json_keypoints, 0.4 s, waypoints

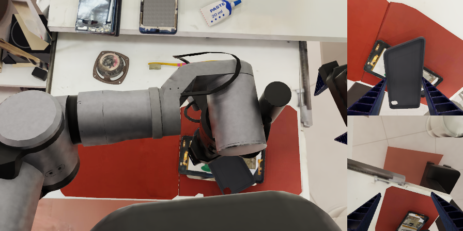R 314 -341 78, 0 0 -100, -98 -22 1, 98. L 271 -116 50, 1 -2 -100, 37 -93 2, 68. Camera 140 -8 833, 26 -3 -96, -11 -99 0
{"right": {"points": [314.5, -340.7, 198.5, 371.2, -328.5, 78.2, 256.5, -354.0, 78.8]}, "left": {"points": [270.4, -113.7, 169.7, 287.2, -157.4, 50.8, 255.0, -75.4, 48.7]}}

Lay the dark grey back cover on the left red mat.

{"right": {"points": [314.1, -338.9, 198.3, 370.4, -326.5, 78.0, 256.9, -351.9, 78.6]}, "left": {"points": [278.6, -78.3, 169.9, 290.2, -115.0, 49.9, 266.7, -42.0, 49.8]}}
